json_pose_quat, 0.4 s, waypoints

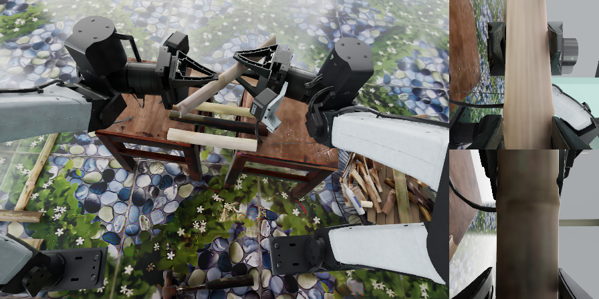R 349 -113 376, 38 92 -1, 2 0 100, 45. L 307 -56 378, -8 -100 -1, 2 -1 100, 35. Camera 29 -47 714, 39 -8 -92, -6 -100 6
{"right": {"position": [0.349, -0.113, 0.376], "rotation": [0.132, 0.144, 0.695, 0.692], "gripper": 0.045}, "left": {"position": [0.307, -0.056, 0.378], "rotation": [0.703, 0.710, -0.022, -0.036], "gripper": 0.035}}

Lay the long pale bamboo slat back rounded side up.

{"right": {"position": [0.344, -0.115, 0.377], "rotation": [0.132, 0.143, 0.696, 0.692], "gripper": 0.024}, "left": {"position": [0.308, -0.056, 0.377], "rotation": [0.703, 0.710, -0.021, -0.037], "gripper": 0.024}}
